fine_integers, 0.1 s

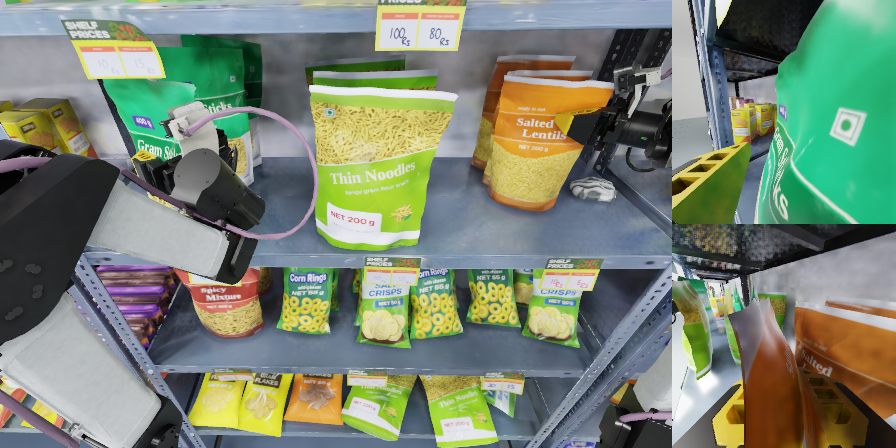R 490 -350 190, 57 82 0, 82 -56 8, 20. L 351 315 195, 63 74 22, 75 -66 5, 75. Camera -137 47 427, 79 3 -62, 2 -100 -1
48962,-35036,19042,-16220,-9437,-16928,1953,35061,31480,19489,-14777,-7242,-19007,7548

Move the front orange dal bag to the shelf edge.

48954,-35031,20791,-16155,-9619,-17081,1416,35060,31487,19479,-14771,-7242,-19021,7556
